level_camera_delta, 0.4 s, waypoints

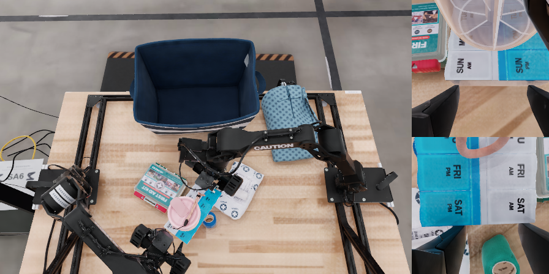R -1 902 273, -20 97 -16, -81 -7 58, 44. L -113 911 101, 36 74 57, 82 4 -57, 58. Camera 1015, -1 90 43, 100 1 0

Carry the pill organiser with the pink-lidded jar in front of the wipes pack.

R514496474496508503499 L510496496502508498499
